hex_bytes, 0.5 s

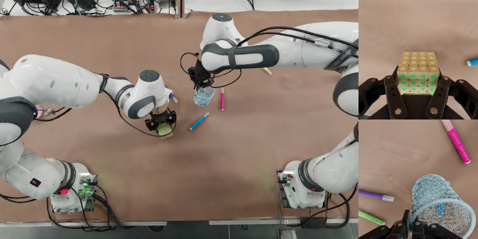R 77 884 487, -18 95 -25, 79 0 -61, 6. L -78 965 309, 9 96 -25, 93 1 36, 60. Camera 1038, -1 94 35, 100 1 0

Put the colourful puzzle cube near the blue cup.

6D278F8DB800810804FFF800800800800800800699
